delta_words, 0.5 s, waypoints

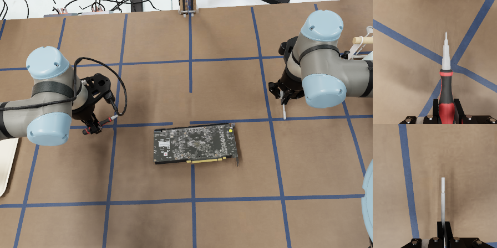R 265 773 428, 0 100 0, 100 0 -6, 5. L -311 771 354, 1 100 0, 52 -1 -86, 20. Camera 810, -4 91 42, 100 5 0

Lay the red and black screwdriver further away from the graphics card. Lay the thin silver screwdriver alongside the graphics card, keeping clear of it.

R up 16 away 1 tipaway 0 close 5 L up 15 away 1 tipaway 0 close 20
